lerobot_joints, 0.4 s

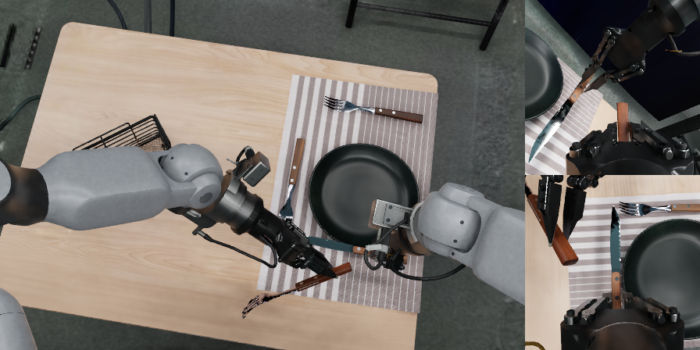R joints 47 46 -110 103 55 -27 -30, 420 -153 76, 2 24 -97, 100 -4 1, 12. L joints -27 -56 94 -91 -105 21 38, 360 -83 139, -28 -83 -48, -67 -19 72, 15. Camera 119 -5 1285, 32 5 -95, 16 -99 0
{"right_j1.pos": 46.7, "right_j2.pos": 45.8, "right_j3.pos": -109.9, "right_j4.pos": 103.2, "right_j5.pos": 54.8, "right_j6.pos": -26.7, "right_j7.pos": -30.0, "right_grip.pos": 14, "left_j1.pos": -26.6, "left_j2.pos": -55.9, "left_j3.pos": 94.1, "left_j4.pos": -90.6, "left_j5.pos": -105.3, "left_j6.pos": 20.9, "left_j7.pos": 38.5, "left_grip.pos": 18}

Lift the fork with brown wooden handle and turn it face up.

{"right_j1.pos": 44.2, "right_j2.pos": 45.2, "right_j3.pos": -110.8, "right_j4.pos": 105.3, "right_j5.pos": 54.0, "right_j6.pos": -26.5, "right_j7.pos": -26.1, "right_grip.pos": 0, "left_j1.pos": -23.7, "left_j2.pos": -52.5, "left_j3.pos": 94.1, "left_j4.pos": -89.5, "left_j5.pos": -110.2, "left_j6.pos": 21.5, "left_j7.pos": 43.0, "left_grip.pos": 0}
